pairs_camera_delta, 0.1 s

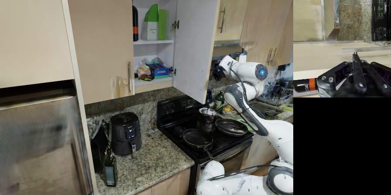R 399 -172 1030, -25 -19 95, 6 98 22, 0. Camera 1047, 0 -92 -38

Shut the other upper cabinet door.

position x=-47 y=+8 z=-10 rotation rx=+0.0 ry=-0.5 rz=+0.3 grip=+1
